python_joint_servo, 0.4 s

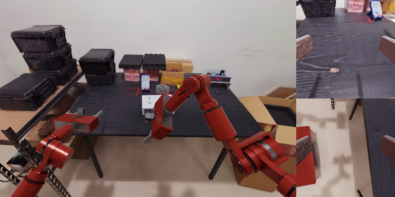R joints 164 -103 -111 -57 39 104 -45, 527 1 141, 17 45 -88, 98 -12 13, 94. L joints -100 -90 119 -112 22 55 -25, 669 292 131, 93 -13 -34, -14 -99 0, 94. Torso joints 589. Base. Head 0 35. Camera 107 -1 623, 81 0 -59, 0 -100 0
right.servo_j([2.862, -1.800, -1.945, -0.987, 0.677, 1.812, -0.782])
right.gripper.move(0.094)
left.servo_j([-1.742, -1.577, 2.071, -1.947, 0.376, 0.958, -0.428])
left.gripper.move(0.094)
torso.move(0.589)
base.move(0.000, 0.000, 0.000)
head.move(0.000, 0.618)

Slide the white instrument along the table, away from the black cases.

base.move(0.019, 0.000, 0.002)
head.move(0.000, 0.617)
